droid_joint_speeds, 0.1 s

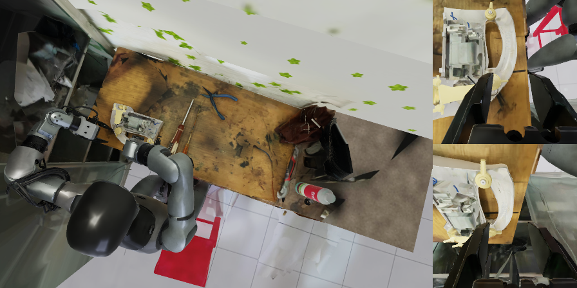R joints -131 -11 96 5 -69 -46 0, 181 126 109, -1 32 -95, -100 -3 0, 43. L joints -28 103 -44 9 -50 -28 -77, 186 237 107, -6 -65 -76, -100 7 2, 40. Camera 229 -167 940, 7 2 -100, 32 -95 0

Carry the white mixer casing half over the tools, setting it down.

[0.00, 0.02, 0.00, 0.01, 0.01, 0.00, 0.00, 0.47, 0.00, -0.02, 0.01, 0.02, 0.01, 0.00, -0.01, 0.50]
